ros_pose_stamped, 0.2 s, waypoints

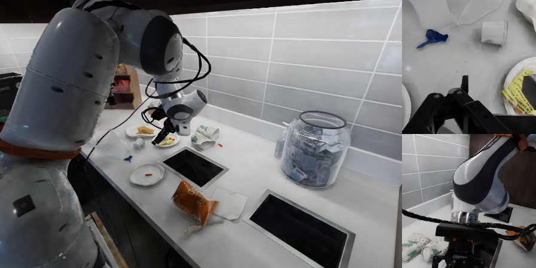R 466 406 75, -32 63 -71, 85 53 8, 67. Camera 43 -365 569, 60 64 -48, 72 -69 -2
pose: {position: {x: 0.4657, y: 0.4059, z: 0.0751}, orientation: {x: -0.436, y: -0.816, z: -0.215, w: 0.314}}
gripper: {position: 0.0669}

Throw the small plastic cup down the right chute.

pose: {position: {x: 0.4436, y: 0.4622, z: 0.0700}, orientation: {x: -0.440, y: -0.799, z: -0.247, w: 0.329}}
gripper: {position: 0.0672}
